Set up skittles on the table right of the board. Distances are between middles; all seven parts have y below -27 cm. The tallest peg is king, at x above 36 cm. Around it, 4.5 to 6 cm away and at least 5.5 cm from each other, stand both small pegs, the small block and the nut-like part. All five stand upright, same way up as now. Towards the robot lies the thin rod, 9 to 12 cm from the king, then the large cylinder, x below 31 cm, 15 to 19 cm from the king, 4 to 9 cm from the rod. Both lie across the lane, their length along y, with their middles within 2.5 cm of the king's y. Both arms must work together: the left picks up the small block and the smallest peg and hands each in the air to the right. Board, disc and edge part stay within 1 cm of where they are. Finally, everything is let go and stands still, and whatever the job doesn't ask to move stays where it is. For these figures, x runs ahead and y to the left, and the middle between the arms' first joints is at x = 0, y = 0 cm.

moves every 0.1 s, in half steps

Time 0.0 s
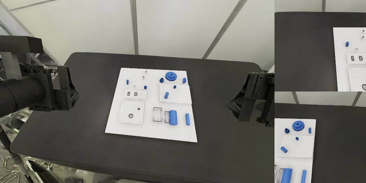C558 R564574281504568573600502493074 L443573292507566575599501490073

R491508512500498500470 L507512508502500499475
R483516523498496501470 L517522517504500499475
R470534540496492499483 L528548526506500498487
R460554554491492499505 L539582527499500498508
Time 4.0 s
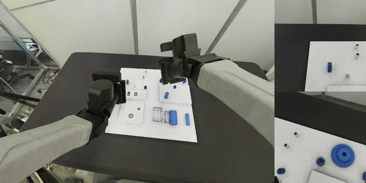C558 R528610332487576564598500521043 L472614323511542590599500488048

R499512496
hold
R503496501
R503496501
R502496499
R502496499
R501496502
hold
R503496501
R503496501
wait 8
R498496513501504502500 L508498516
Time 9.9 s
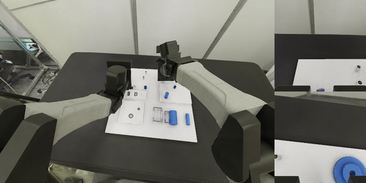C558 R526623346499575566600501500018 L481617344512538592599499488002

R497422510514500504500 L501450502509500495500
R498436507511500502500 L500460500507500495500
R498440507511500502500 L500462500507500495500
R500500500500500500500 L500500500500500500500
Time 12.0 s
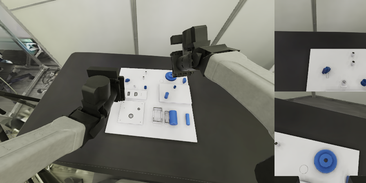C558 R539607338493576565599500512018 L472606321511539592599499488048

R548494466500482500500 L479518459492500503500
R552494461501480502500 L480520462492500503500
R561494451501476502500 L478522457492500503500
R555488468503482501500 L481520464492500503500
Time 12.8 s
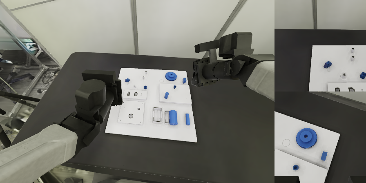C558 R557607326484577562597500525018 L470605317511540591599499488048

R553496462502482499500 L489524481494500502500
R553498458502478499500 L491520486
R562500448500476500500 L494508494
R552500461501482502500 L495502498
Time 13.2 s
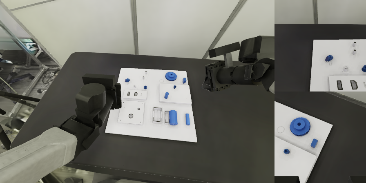C558 R567607320480577561595500531018 L469608315511542590599500488048

R548510462503482501500 L497498499
R547522458503478501500
R547532454501476502500
R549548464502478499500
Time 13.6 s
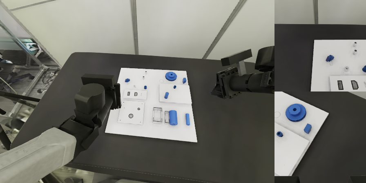C558 R577611313475578558592501538018 L468608314510542590599500489048

R539558472504478499500
R522564478503478501500
R510552481501482502500
R504556488499486503500
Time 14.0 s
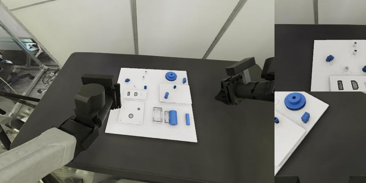C558 R581615310472576558589498545018 L468608314510542590599500489048

R500564489497490503500
R500572487493492505500
R500574483491494505500
R501568485491494505500
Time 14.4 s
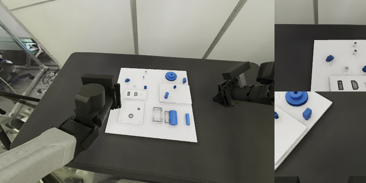C558 R581620311470576558587497549018 L468608314510542590599500489048

R502558487493496505500
R502554489493496505500
R502554487493498505500
R502556487493498505500
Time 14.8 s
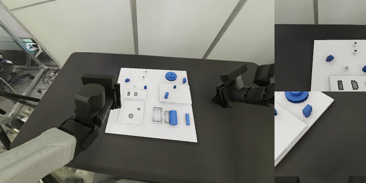C558 R581623311470576558587496550018 L468608314510542590599500489048

R501556485493498505500
R501552485491498505500
R500546483492498507500
R501540485494500506500
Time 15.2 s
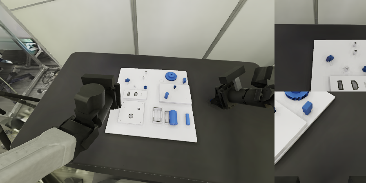C558 R581625311470576558587497550018 L468608314510542590599500489048

R501538485494500506500
R501538485493500505500
R502536487493500505500
R502532487493500505500
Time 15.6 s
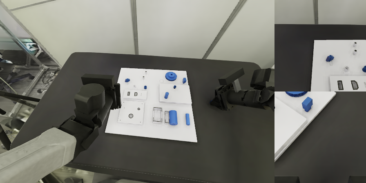C558 R581627310469576557587499550018 L468608314510542590599500489048

R501520491
R501512496
R499512496
R499512496
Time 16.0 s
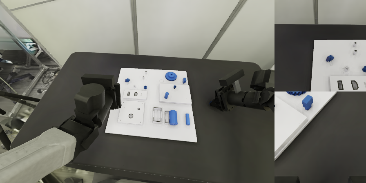C558 R582628310468576556587500550018 L468608314510542590599500489048

R501510496
R503498503501500497500 L503504509493516505494
R506484511505500496500 L504506518488530508494
R506482511505500496534 L508504529485542512500
R507480513507500495534 L522490543489550510500
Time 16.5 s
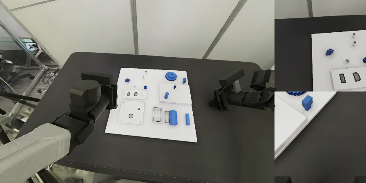C558 R582628310468576557586499550039 L466610315518550585597502478041

R505472513507500495523 L529496547489556510500
R505466513509500497500 L529510541486560514500
R503452514511500496500 L528514537486560514500
R504438518515500495500 L526510538488560513500
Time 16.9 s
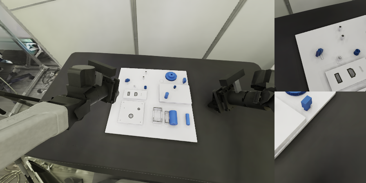C558 R582628310468576557586498550051 L468611319533559573590504456041

R505420520519500493500 L525506540489560510500
R505400521523500492500 L523504543491558510500
R490390514525492498500 L522506543491558512500
R474388505524484502500 L521508541491558512500
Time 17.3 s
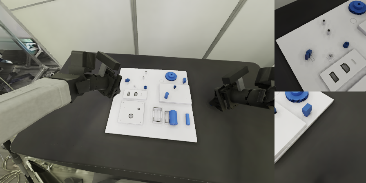C558 R582624311469574560586496551051 L470612322547569555575502433041

R445404494523472511500 L520510544493556511500
R423420491522466515500 L516510545494554508500
R430432493520470514500 L512510540500542506500
R421438492521468516493 L509508533505528502500
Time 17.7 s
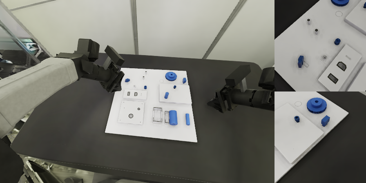C558 R575619308455568558579500561048 L472612327556575535554499416041

R406436493521462518493 L505508521506516500500
R418436495520468514500 L503512516502508499500
R413434494522466515500 L503514514
R408436492523464517500 L500514513
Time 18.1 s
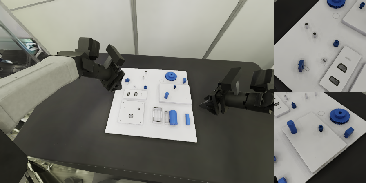C558 R563618306441561552569504572044 L472612328558574534550501413041

R421438494522468515500 L499514509
R415438494523466517500 L498510505
R411440493524464519500 L499504503
R421442494521470516500
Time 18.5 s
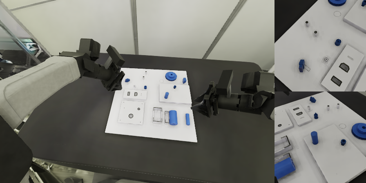C558 R554617304429554546558507581044 L472614329558575533550500413041

R414444492521468516500
R412448491521464518500
R425452492521470516500
R418458491519468519500
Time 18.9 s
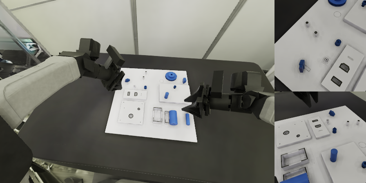C558 R542614302419545537544506590044 L472613329558574533550500413041

R417464487516466520500
R424470489515470518500
R428472489512470517500
R438470492514474514500
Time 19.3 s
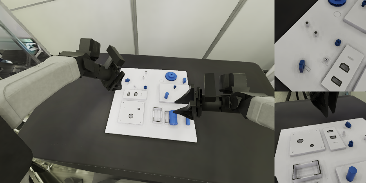C558 R532613299411536527531506595044 L472613329558574533550500413041

R444468496514476514500
R450464503515480512500
R458460506514484510500
R463460509513486508500
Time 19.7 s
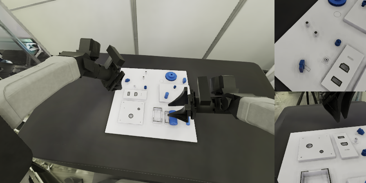C558 R525614296407531518521506598044 L472613329558574533550500413041

R466460512513486508500
R469462513513488508500
R469460515515488507500
R469458515515488507500
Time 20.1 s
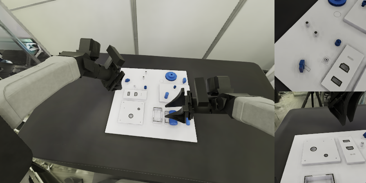C558 R522614295405528514516506598044 L472613329558574533550500413041

R472458516515490505500
R479460518514492504500
R483460519512494504500
R486460520511494502500
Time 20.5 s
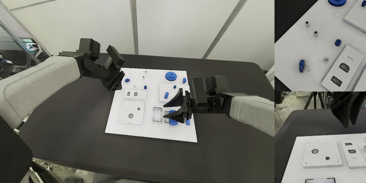C558 R520614295404526512514506599044 L472613329558574533550500413041

R485462518511496502500
R486462520513496502500
R488466515511496502500
R493472511507498502500
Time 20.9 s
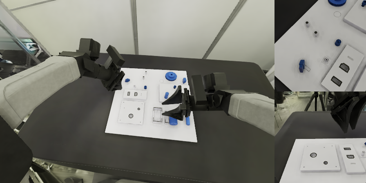C558 R519611297404525511512502599044 L472613329558574533550500413041

R498480505
R500488500
R499490498
R499490498
R500490500
R500490500
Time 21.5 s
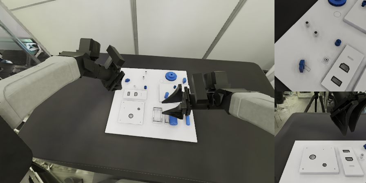C558 R518610297404524511512501599044 L472613329558574533550500413041

R500494500
hold
hold
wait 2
L508498516
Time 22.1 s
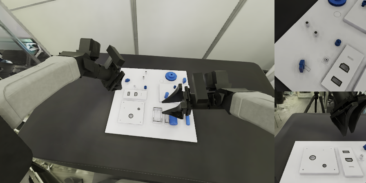C558 R518609297404524511512500599044 L472613329558575533550500413041

L517498530
L529496558502502499500
L537500568
L538504559
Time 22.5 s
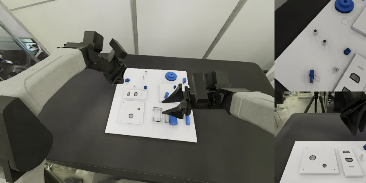C558 R518609297404524511512501599044 L475612338558574533549500413041

L538512554500502500500
L535516551
L525516542502502499500
L516530522
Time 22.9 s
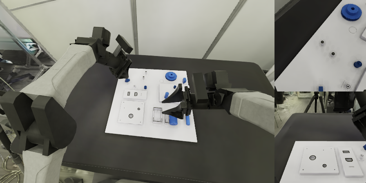C558 R518609297404524511512501599044 L479614346559574532548500412041

L509538507
L508540506
L507550495
L504552488491500503500
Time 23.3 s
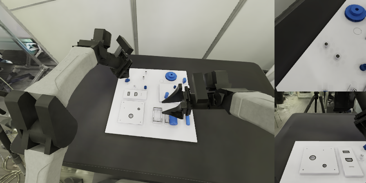C558 R518609297404524511512501599044 L480615348559572535548503412041

L505550485491500503500
L505546490492500503500
L504548488492500503500
L504550488494500502500
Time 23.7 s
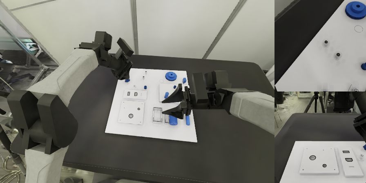C558 R518609297404524511512501599044 L480619348559573535548503412041

L504552488492500503500
L505542485492500503500
L505530490494500502492
L504528488494500502492
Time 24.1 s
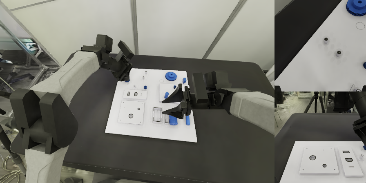C558 R518609297404524511512501599044 L480621348559573534548502412033

L504528488494500502500
L504528488494500502500
L504524488
L505518490
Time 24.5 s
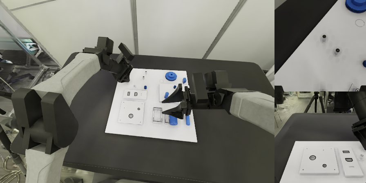C558 R518609297404524511512501599044 L480623347559574533548501412034

L502510495
L500504500498500501487
L498502501500498500487
hold
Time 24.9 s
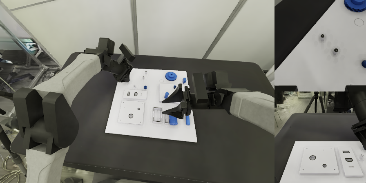C558 R518609297404524511512501599044 L481624346559574532547501412018

hold
hold
hold
hold
L498498501500500500479
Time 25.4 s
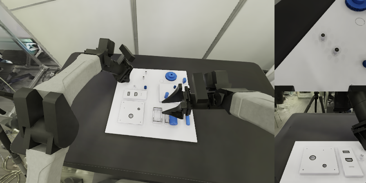C558 R518609297404524511512501599044 L481625346559574533548500412021

L498498501500500500479
L498498501500500500493
L498498501500500500494
L500498500500500500494
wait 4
L499486503502500499494
L499474504504500499494
L500456506508500499494
L503440509512502498494
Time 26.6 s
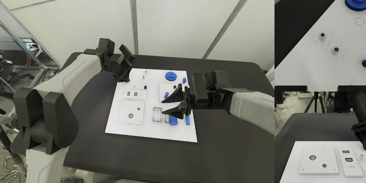C558 R518609297404524511512501599044 L481625346559574532548500412007

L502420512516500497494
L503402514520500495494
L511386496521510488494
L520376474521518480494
